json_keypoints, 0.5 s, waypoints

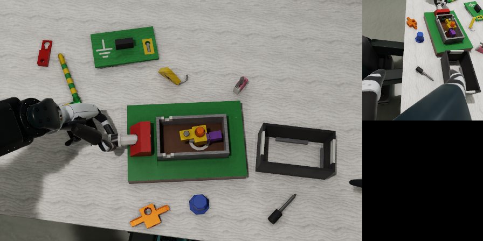R 354 -258 228, 8 73 -68, 100 -3 8, 90, tips -3 31 200, 4 135 199, -12 80 139, -35 88 135, -57 99 133. L 460 174 59, -35 -76 -54, 69 18 -70, 25, tips -15 84 185, -7 163 173, 5 111 123, 28 117 119, 51 127 115. Camera 196 -3 1006, 33 5 -94, 14 -99 0
{"right": {"points": [343.9, -344.8, 310.3, 298.5, -256.0, 223.8, 408.5, -259.7, 232.7], "thumb": [-2.5, 31.4, 199.7], "index": [3.8, 135.1, 199.0], "middle": [-12.1, 80.1, 138.5], "ring": [-34.9, 88.4, 134.6], "little": [-57.3, 99.3, 133.4]}, "left": {"points": [501.7, 265.3, 124.3, 475.3, 177.6, 43.6, 444.0, 169.6, 75.1], "thumb": [-14.9, 84.4, 184.9], "index": [-7.0, 162.8, 172.8], "middle": [4.9, 111.1, 123.3], "ring": [28.0, 117.3, 118.8], "little": [51.3, 127.2, 115.1]}}

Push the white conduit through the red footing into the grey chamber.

{"right": {"points": [344.0, -344.8, 310.4, 296.5, -255.8, 223.7, 410.8, -259.7, 233.0], "index": [3.7, 134.7, 199.0]}, "left": {"points": [504.5, 251.3, 124.8, 469.1, 161.2, 53.2, 455.1, 157.9, 67.1], "thumb": [-15.2, 84.3, 184.9], "index": [-6.9, 162.6, 172.8]}}
